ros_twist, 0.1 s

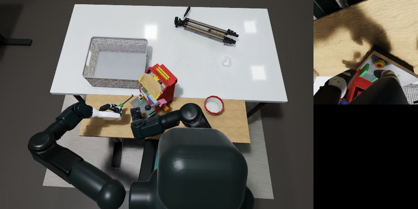R 378 138 100, 33 -33 -88, 35 91 -21, 28, tips -29 56 214, -22 101 208, -28 67 143, -46 80 131, -69 90 130. L 436 292 96, 65 -35 -68, -67 -69 -29, 17, tips 8 74 218, 2 113 213, 16 73 152, 34 84 140, 58 94 142. Camera 22 49 1137, 39 3 -92, 3 -100 -1

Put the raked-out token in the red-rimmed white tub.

right_twist: {linear: {x: 0.038, y: 0.014, z: -0.035}, angular: {x: 0.14, y: 0.05, z: -0.32}}
right_gripper: {position: 0.035}
right_thumb: {thumb_x: 0.000, thumb_y: 0.000, thumb_z: 0.000}
right_index: {index_x: 0.000, index_y: 0.000, index_z: 0.000}
right_middle: {middle_x: 0.000, middle_y: 0.000, middle_z: 0.000}
right_ring: {ring_x: 0.000, ring_y: 0.000, ring_z: 0.000}
right_little: {little_x: 0.000, little_y: 0.000, little_z: 0.000}
left_twist: {linear: {x: 0.005, y: -0.004, z: 0.007}, angular: {x: 0.00, y: 0.00, z: 0.00}}
left_gripper: {position: 0.000}
left_thumb: {thumb_x: 0.000, thumb_y: 0.000, thumb_z: 0.000}
left_index: {index_x: 0.000, index_y: 0.000, index_z: 0.000}
left_middle: {middle_x: 0.000, middle_y: 0.000, middle_z: 0.000}
left_ring: {ring_x: 0.000, ring_y: 0.000, ring_z: 0.000}
left_little: {little_x: 0.000, little_y: 0.000, little_z: 0.000}
